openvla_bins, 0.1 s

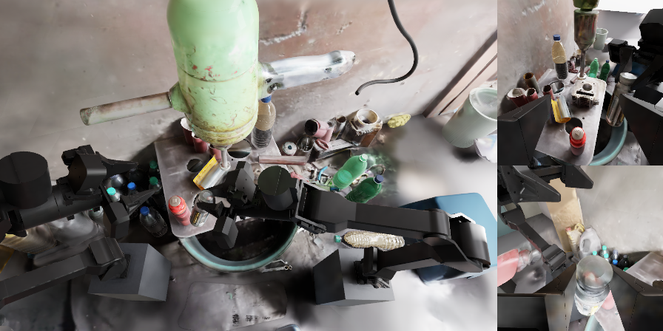R -96 74 586, -95 -3 32, 24 -73 64, 25. L -218 27 543, 72 -24 65, 60 70 -39, 72. Camera 835, 2 -50 -87

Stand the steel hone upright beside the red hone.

126 136 174 132 151 121 0 128 128 128 128 128 128 214
